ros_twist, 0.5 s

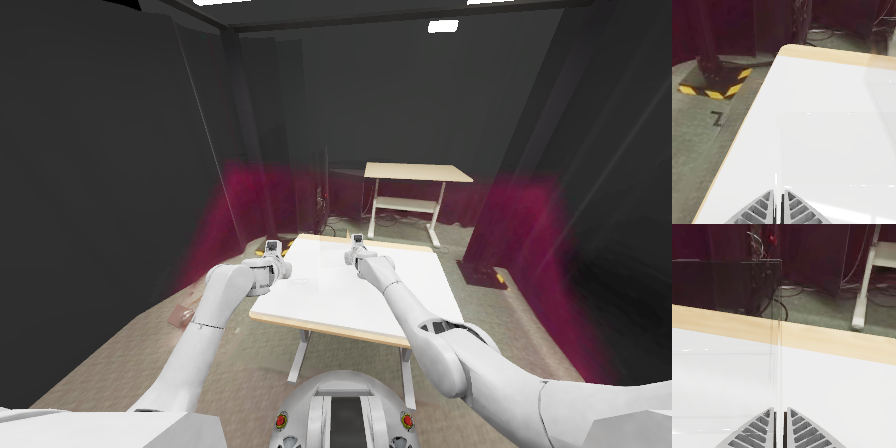R 644 -45 62, 84 8 -53, 9 -100 0, 4. L 490 242 112, 78 5 -62, 7 -100 -1, 3. Base. Camera -117 27 664, 87 0 -50, 0 -100 0

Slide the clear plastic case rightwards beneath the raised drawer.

right_twist: {linear: {x: -0.056, y: -0.063, z: 0.019}, angular: {x: -0.01, y: 0.00, z: -0.03}}
right_gripper: {position: 0.000}
left_twist: {linear: {x: 0.005, y: 0.004, z: 0.046}, angular: {x: 0.00, y: 0.00, z: 0.01}}
left_gripper: {position: 0.000}
cmd_vel: {linear: {x: 0.000, y: 0.000}, angular: {z: 0.000}}
